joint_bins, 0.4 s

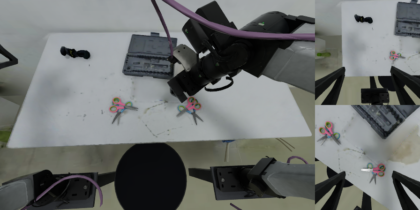R joints 36 89 75 -54 -1 -2, 288 -102 179, 29 22 -93, 61 -80 0, 90. L joints 13 75 91 -78 6 12, 279 354 311, 48 0 -88, -1 -100 0, 90. Camera 57 0 548, 40 -3 -92, -4 -100 2

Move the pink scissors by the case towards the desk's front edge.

144 153 140 139 127 125 255 128 128 128 128 128 128 255
